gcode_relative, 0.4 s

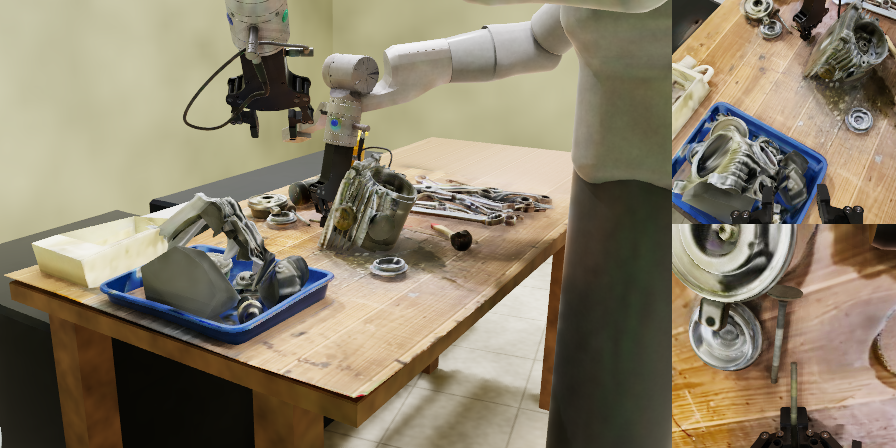R 485 -80 12, 8 19 -98, -38 -90 -20, 4. L 360 272 242, 31 -59 -74, -88 -47 1, 36. Camera -85 950 373, 45 -84 -30, -88 -47 0

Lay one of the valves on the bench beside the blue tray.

T1 G91 G1 X9.5 Y73.6 Z32.5 A-0.8 B-0.9 C9.1 S0.0
T2 G91 G1 X0.0 Y0.0 Z0.0 A0.0 B0.0 C0.0 S35.8
